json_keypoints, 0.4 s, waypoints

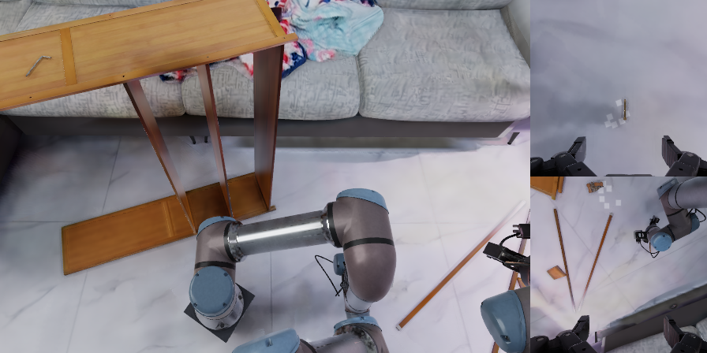R 373 -301 773, 47 1 -88, -1 100 1, 87. L 402 -131 70, 0 2 -100, 94 -34 0, 87. Camera -77 60 1479, 43 24 -87, 53 -85 2
{"right": {"points": [317.0, -302.4, 879.2, 373.9, -354.5, 772.9, 373.1, -247.6, 773.8]}, "left": {"points": [401.4, -132.9, 189.9, 451.9, -149.2, 69.7, 351.3, -112.9, 70.1]}}

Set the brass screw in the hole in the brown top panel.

{"right": {"points": [317.0, -302.4, 879.2, 373.9, -354.8, 772.9, 373.1, -247.3, 773.8]}, "left": {"points": [412.7, -118.2, 132.6, 463.4, -134.6, 12.4, 362.1, -98.5, 12.8]}}
